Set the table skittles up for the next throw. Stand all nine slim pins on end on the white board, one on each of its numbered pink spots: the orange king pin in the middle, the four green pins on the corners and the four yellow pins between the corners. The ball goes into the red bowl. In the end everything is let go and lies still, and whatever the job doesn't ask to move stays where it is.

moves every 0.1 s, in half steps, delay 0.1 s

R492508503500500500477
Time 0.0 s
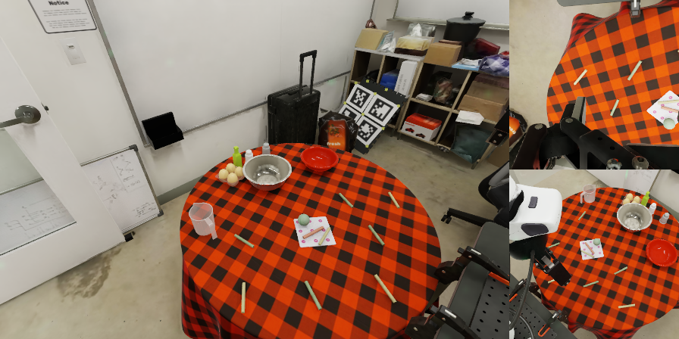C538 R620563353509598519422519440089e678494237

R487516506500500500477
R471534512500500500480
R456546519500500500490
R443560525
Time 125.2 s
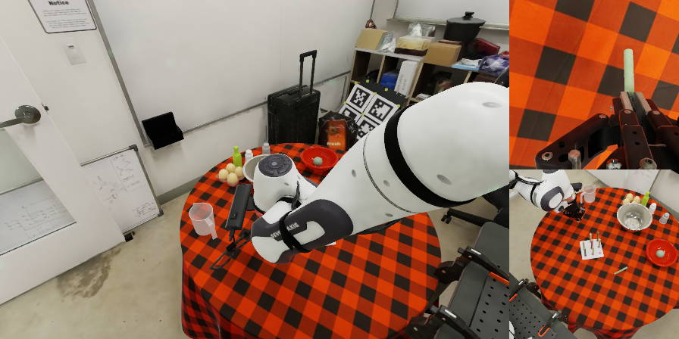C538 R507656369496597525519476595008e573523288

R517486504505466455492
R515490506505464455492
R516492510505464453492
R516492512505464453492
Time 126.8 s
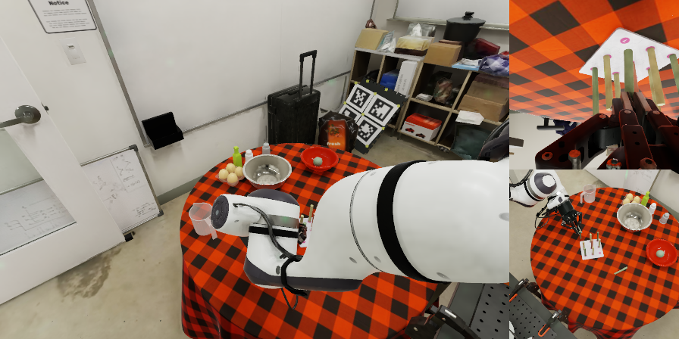C538 R535650368559569542446495584008e569536277

R501510518505482479492
R494508517504486487492
R488506514503490492492
R481506511503490493492
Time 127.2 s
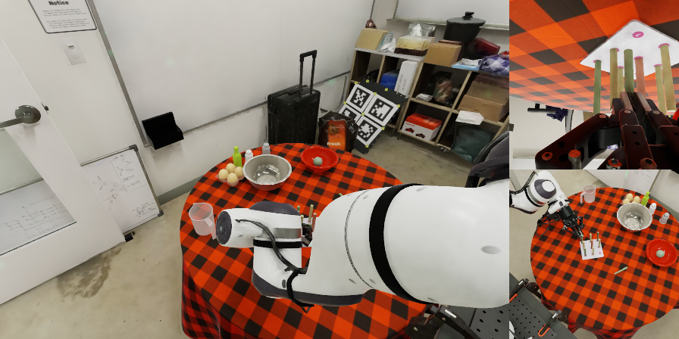C538 R539653370563563546441500581008e568540276

R477510509503490495492
R475512508503490495492
R473516508504490497492
R469516507502490498492
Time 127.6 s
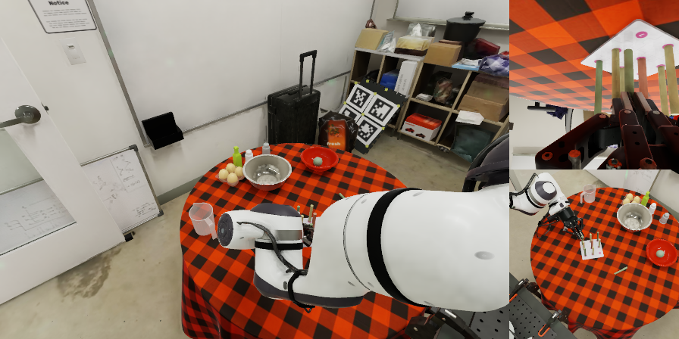C538 R540654370563562546441500581008e568541276

R469516507502490498492
R466514505502492500492
R468512505502492500492
R468510505502492500492
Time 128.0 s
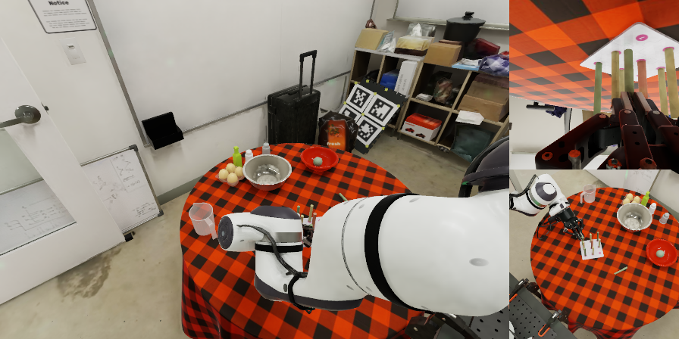C538 R540655371564562547441500580008e568542276

R468508505502492500492
R468508505502492500492
R468508505502492500492
R474506504500494500492
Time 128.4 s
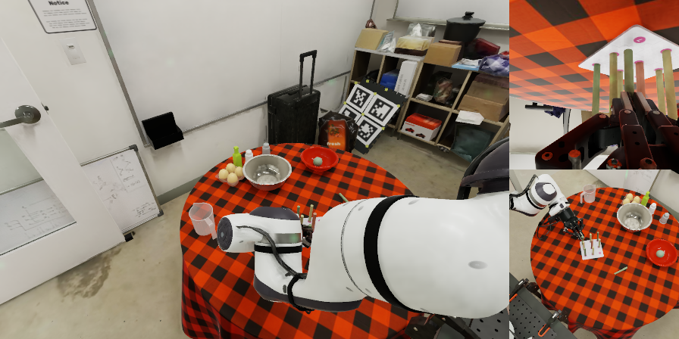C538 R539655371563562547440500580008e568543276

R482504505
R493502505
R499500504
R503498504
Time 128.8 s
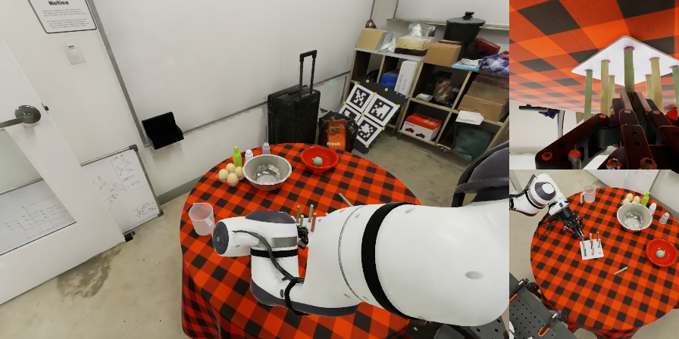C538 R536657371562561549438499578008e568545276

R502496502
R502496500
R502496498
R503496495
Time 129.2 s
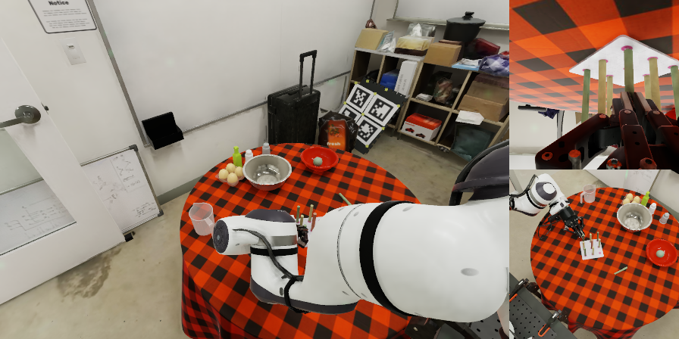C538 R536657372562562549438500578008e568545276

R503496495
R501496496
R501496496
R501498496
R501498496
R501498496
R501498496
R501498496
R501498496
R501498496
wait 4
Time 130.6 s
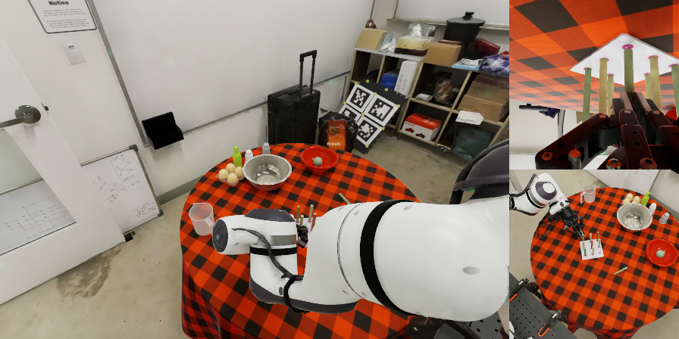C538 R536656371562562549438500579008e568545276

hold
R500502500
R498504502
R498504502
R498504502
R498502502502500500532
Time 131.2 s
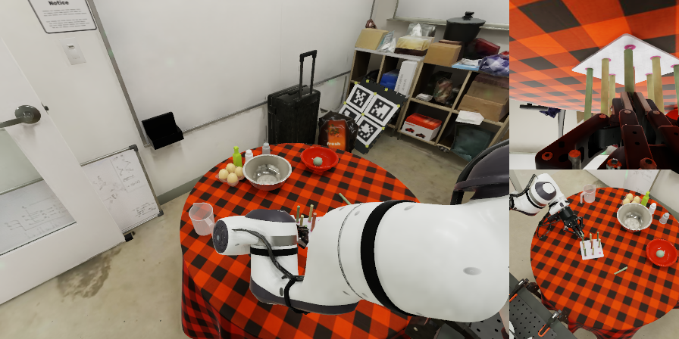C538 R537656371562561549438500579008e568545276

R498502502502500500532
R498502502502500500531
R498502502502500500521
R496492501502500500512
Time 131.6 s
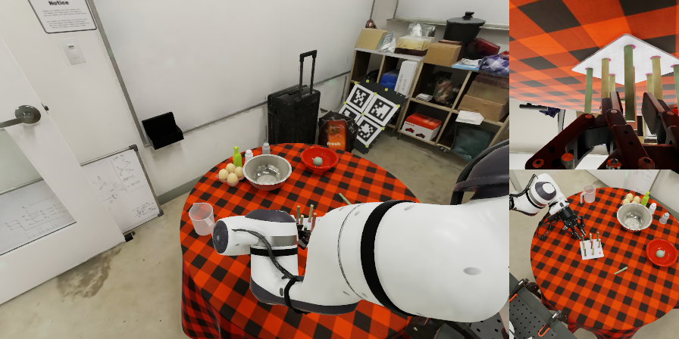C538 R537656371562561549438500578033e568545276

R494480499
R494456501500498502500
R494434503498498502500
R511422517486492504500
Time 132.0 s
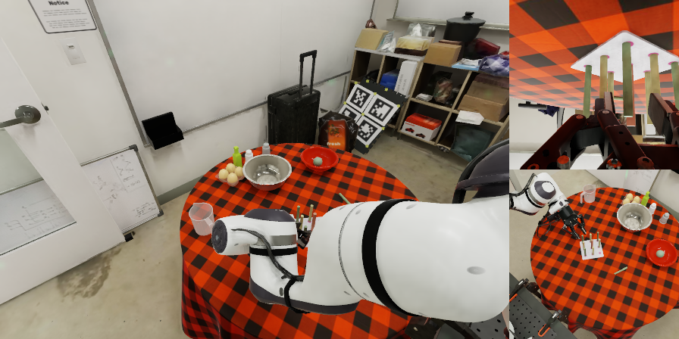C538 R536654371562561550437500578040e568543276

R526420526475484506500
R540432539463476510500
R551446545458472514500
R557462546452470515500
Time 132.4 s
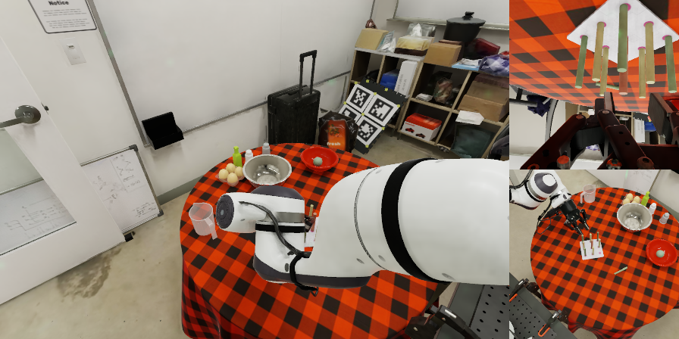C538 R538643376557567548432507573040e570532277

R560474548450470517500
R558480550450468517510
R554484549450468519510
R550488549450468519507
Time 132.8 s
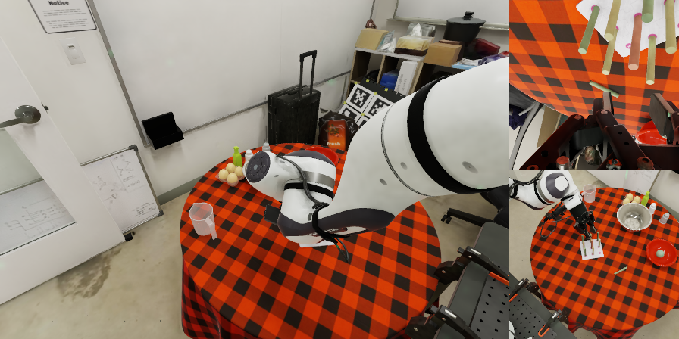C538 R547639384548579538422519559046e576518285

R548490550452468519500
R546492552452468519500
R544496552453468521500
R542504552453468521500
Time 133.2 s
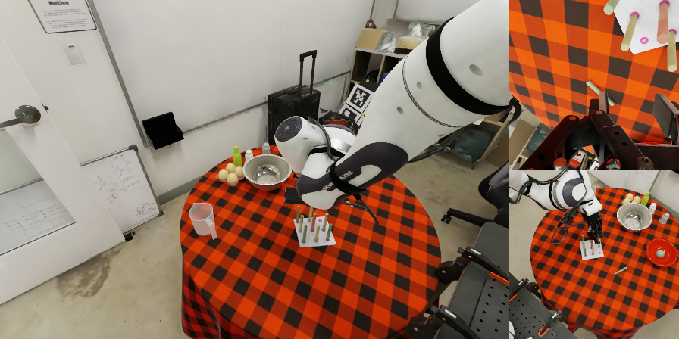C538 R556638393538589524412527540049e584508299

R542510554455470521500
R543518556457470521500
R539524559457470521500e554510603
R537534559456470519500
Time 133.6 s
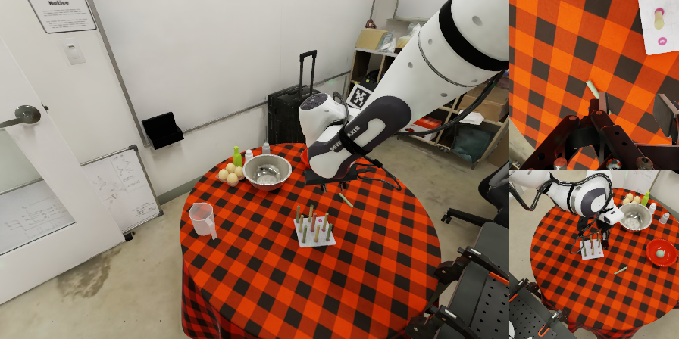C538 R564640400528596507406527519049e593505314

R537538557454472517500
R535546560454472517500
R533558560456472515500
R531570560456470515500
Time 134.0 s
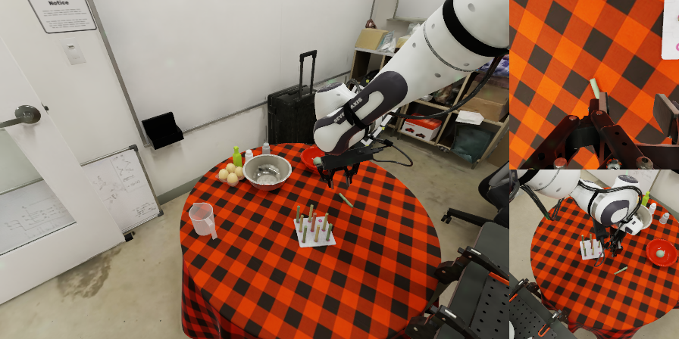C538 R572642406521597489402521498049e601507327

R531580560456470515500
R527588559456472515500
R527590559454472515500
R523596557458474514500
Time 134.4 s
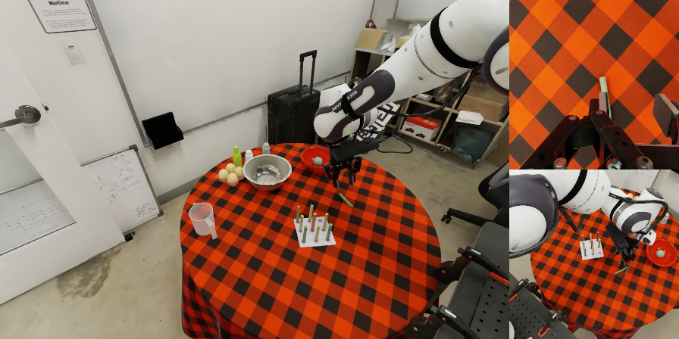C538 R578649412519594470403513478049e605518340

R518594554464478513500
R509586545473484510500
R504580538481490509500
R498572531489494506500
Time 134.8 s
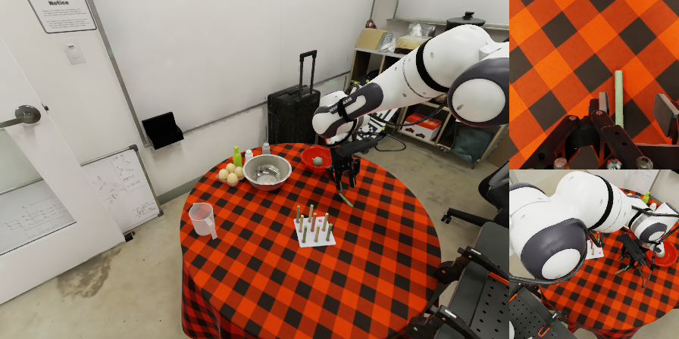C538 R583658418520588457406504466049e609535350

R498562525493498505500
R497554519495500505500
R498548512
R499544510
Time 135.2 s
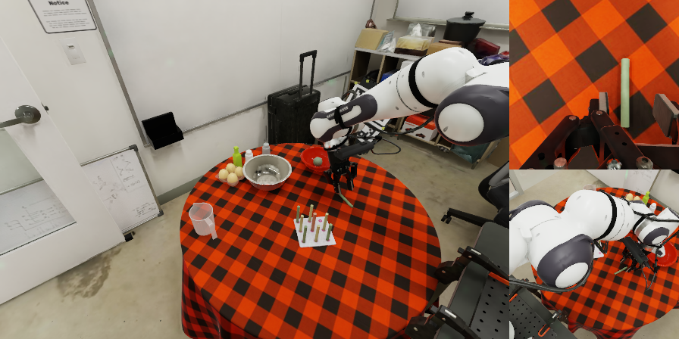C538 R583664420520587454407502463049e609545353

R501544506
R501542504
R500542502
R500540502
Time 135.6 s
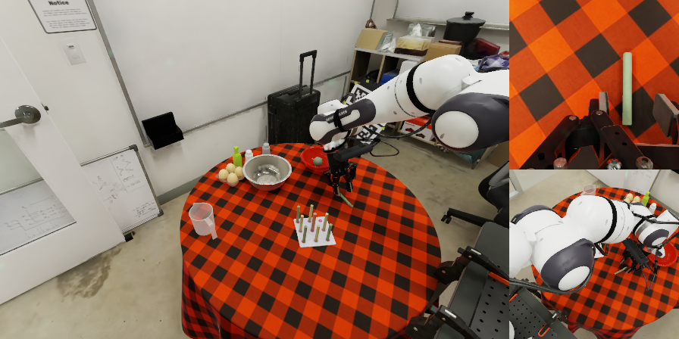C538 R583667421520587454407502463049e610549354

R500538502
R500534502
R500530502
R500526502
